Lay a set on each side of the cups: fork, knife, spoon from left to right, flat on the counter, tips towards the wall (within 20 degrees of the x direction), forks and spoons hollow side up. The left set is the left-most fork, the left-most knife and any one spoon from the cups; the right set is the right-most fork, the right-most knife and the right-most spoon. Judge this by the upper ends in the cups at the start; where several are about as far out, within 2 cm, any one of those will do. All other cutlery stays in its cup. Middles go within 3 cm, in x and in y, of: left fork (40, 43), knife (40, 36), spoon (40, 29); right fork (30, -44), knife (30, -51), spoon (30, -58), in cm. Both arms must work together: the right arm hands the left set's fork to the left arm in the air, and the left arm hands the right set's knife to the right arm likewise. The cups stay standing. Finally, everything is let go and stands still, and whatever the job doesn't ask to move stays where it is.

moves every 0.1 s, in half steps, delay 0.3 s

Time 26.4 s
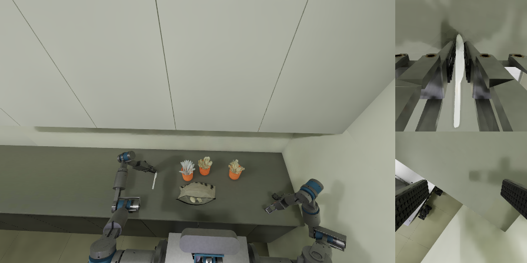C547 R607769338497597523584490553092e645745295 L405814426540589522591458502012e384739330

L492482500500500500507
L494484498
L494478496
L492474496
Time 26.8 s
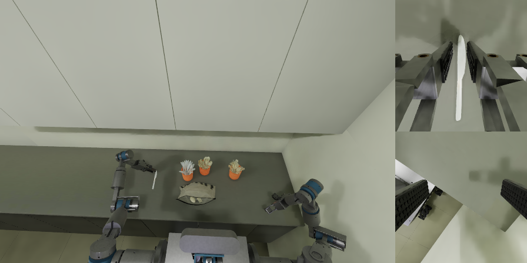C547 R607769338497597523584490553092e645745295 L404811425540589521591458501020e382738331

L492474494
L492472494
L492478496
L496490498
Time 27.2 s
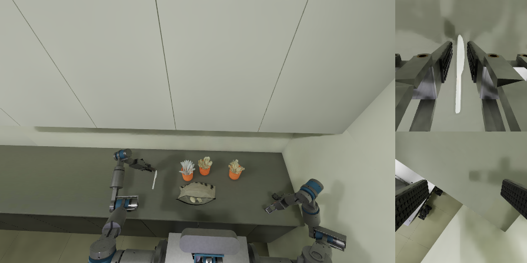C547 R607769338497597523584490553092e645745295 L402806425540589521591458501021e381738331

hold
hold
hold
hold
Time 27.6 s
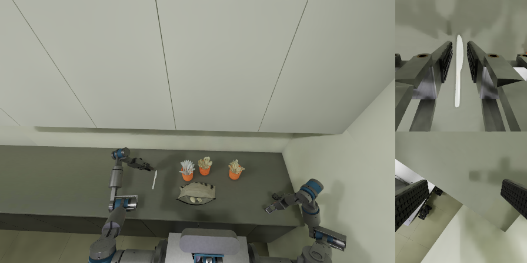C547 R607769338497597523584490553092e645745296 L401803424540589522591458501021e381737331

R494498508500502502500e496500502
R480492533505512510500e485504513
R462482564507522520500e471506524
R444474594510532529500e456508537
R431466616510540535500e441508546
R424462635506548540500e427504552
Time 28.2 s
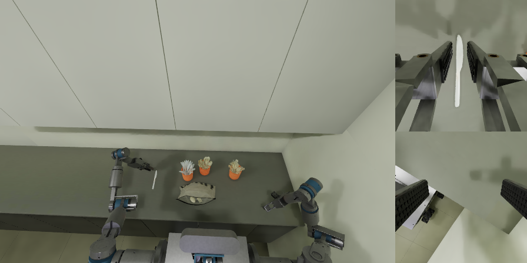C547 R604768343494597525588494548092e643745298 L401803424540589522591458501021e381737331

R419462647505552544500e415502555
R417468649501554544500e403500554
R415476649495556544500e395492554
R410488644490556541500e389484551
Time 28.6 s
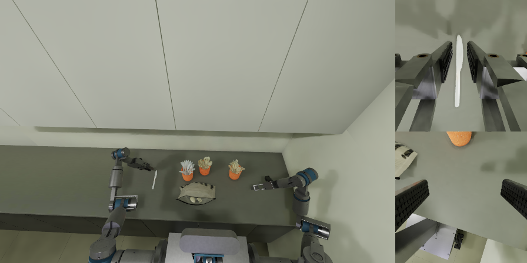C547 R590762369478591535597518516092e630746307 L401803424540589522591458501021e381737331

R404504630486554535500e382478545
R397518612482548527500e380472537
R391532593481544521500e382466529
R392544571481538513500e389468517
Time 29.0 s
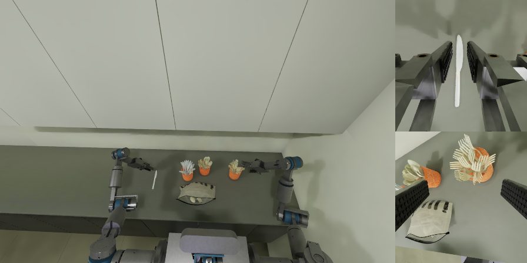C547 R572758400468584543585546473092e608744317 L401803424540589522591458501021e381737331

R385546549482532507500e392464508
R388544531486526503500e402466502
R395542516488518499500e414468495
R408536508492514496500e427470492
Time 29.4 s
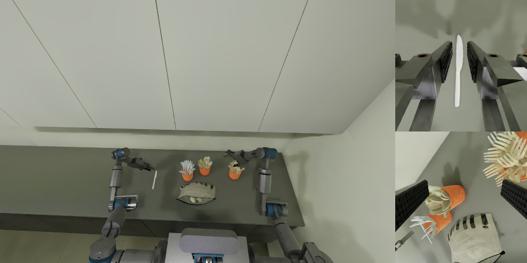C547 R549766419470586541564550441092e584738323 L401803424540589522591458501021e381737331

R424528501496510494500e441476491
R444520495498506494500e457482493
R468510496e476488495
R488504499e490494499
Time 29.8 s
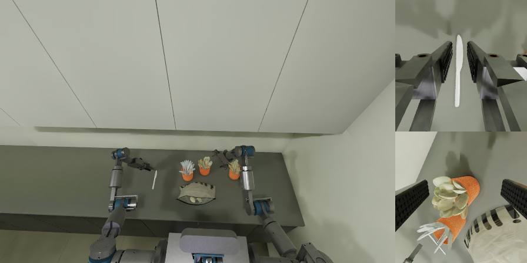C547 R529775422476589538555545429092e567732322 L401803424540589522591458501021e381737331

hold
hold
hold
hold
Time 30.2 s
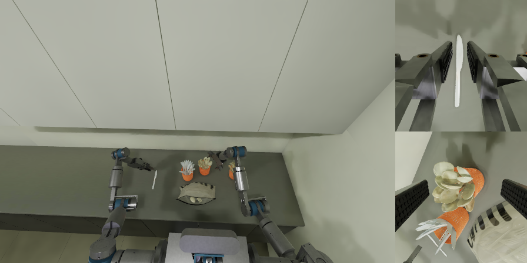C547 R522777421478590538554543428092e561730321 L401803424540589522591458501021e381737331

R500504502498500500494
R500506504498500502494
R500506504500502502489
R500508504500502502489
R500508504500500502489e520506507
R500508504500500502489e523506509
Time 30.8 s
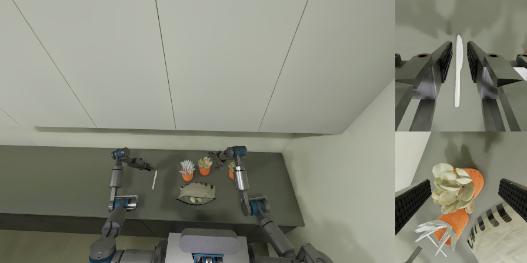C547 R523777422478590537554543428086e562729321 L401803424540589522591458501021e381737331

R504508504500500500489
R502508504500500500489
R500508504500500502489
R500508504500502502489
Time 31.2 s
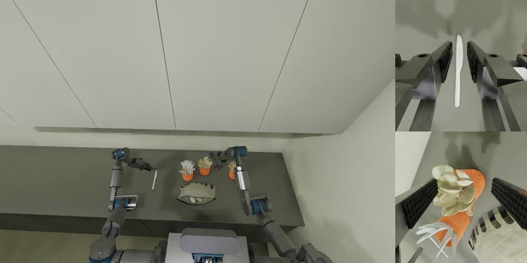C547 R523779423477590537553544427070e565730322 L401803424540589522591458501021e381737331

R500508504500502502489
R500508502500500502489e516502505
R500508502500500500489e518502507
R502508504500500500491
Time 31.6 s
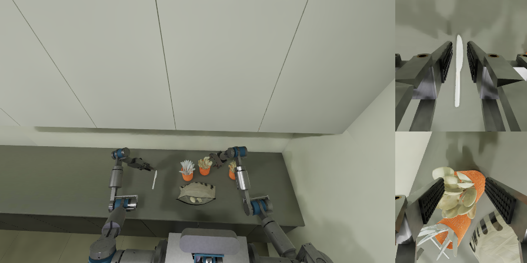C547 R523780424477589538552545427054e565731322 L401803424540589522591458501021e381737331

R500508506500500502495
R498510504
R496510504
R496508504
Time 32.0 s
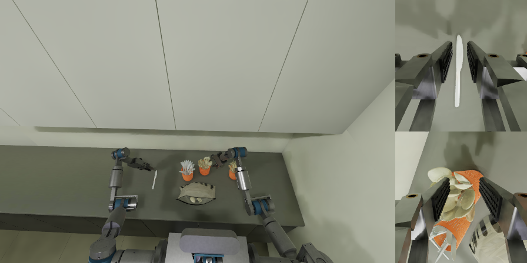C547 R523783424476589538551545427041e568732323 L401803424540589522591458501021e381737331

R498508504
R498506502
R498506502
R498506502
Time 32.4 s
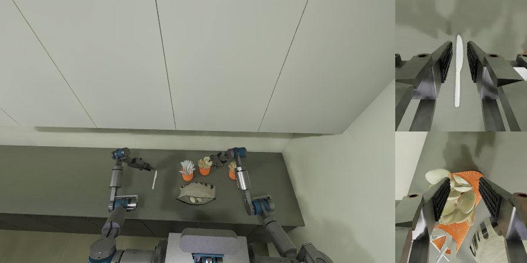C547 R522785425476589537551545427040e568732323 L401803424540589522591458501021e381737331

R498506502e510498505
R498504502e510498507
R500504502
hold
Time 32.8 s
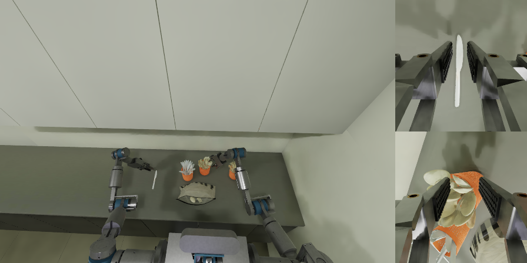C547 R522786425475589537551545427040e568732323 L401803424540589522591458501021e381737331

R500502502
R500504502
R500504502
R498504502
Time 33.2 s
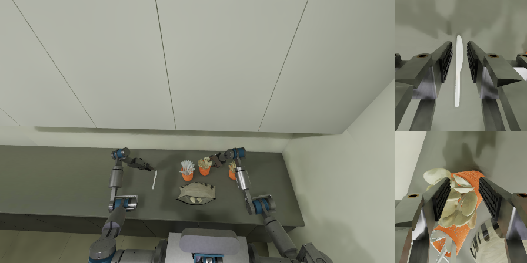C547 R521787425475589537551545427040e569732323 L401803424540589522591458501021e381737331

R498504502
R498504502
R498504502
R498504502
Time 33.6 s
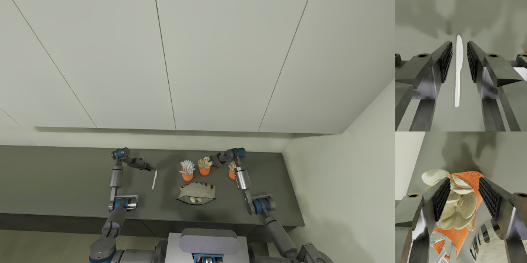C547 R521788426475589537551545427040e569732323 L401803424540589522591458501021e381737331

hold
hold
hold
hold
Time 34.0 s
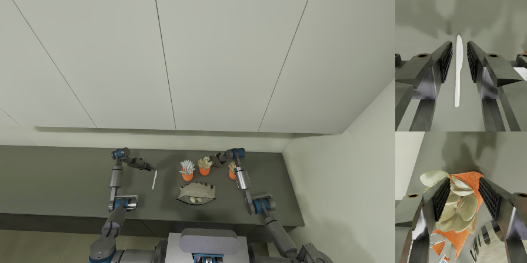C547 R521789426475589537551545427040e569732323 L401803424540589522591458501021e381737331

R498500498
R494500498
R496500500500500498494
R500500500500500498494
R500498500500500500489
R500500500500500500489
R500500498500500500489
R500500500500500500489
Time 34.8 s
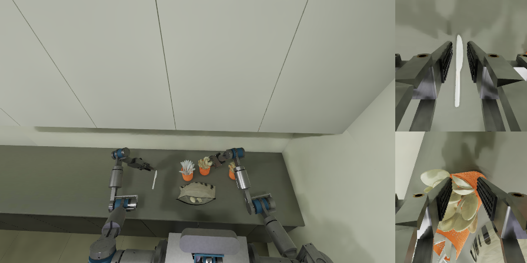C547 R521788426476590537551545427034e569731324 L401803424540589522591458501021e381737331

R500500500500500500494
R500500500500500500494
R504490496502500500494
R510478493506500502504
